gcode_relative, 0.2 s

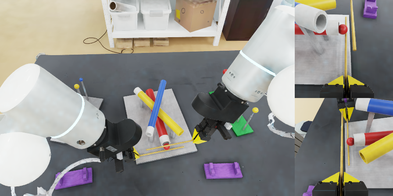R 476 -121 73, -23 45 -86, 97 19 -16, 3. L 449 62 32, 8 -48 -87, -98 -19 1, 4. Camera 183 23 592, 66 -1 -75, -2 -100 -1

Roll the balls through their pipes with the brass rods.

T1 G91 G1 X6.9 Y1.5 Z20.8 A0.0 B-0.1 C0.1 S0.0
T2 G91 G1 X0.0 Y0.0 Z0.0 A0.0 B0.0 C0.0 S0.0
